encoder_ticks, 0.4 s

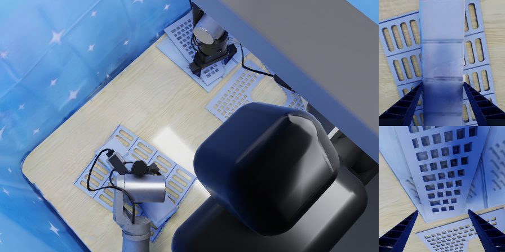R joints -46 -43 30 -63 -56 86 -59, 406 -328 36, 0 1 -100, -29 -96 -1, 103. L joints -14 24 -33 -121 11 99 48, 298 130 49, 30 -1 -96, -5 -100 0, 87. Camera 89 97 1156, 19 -19 -96, -70 -71 0
1528,1554,2387,1329,1414,3022,1382,103,1887,2316,1668,672,2178,3171,2591,87

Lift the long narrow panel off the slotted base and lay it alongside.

1528,1554,2387,1329,1414,3022,1382,103,1987,2395,1719,586,2202,3144,2587,73
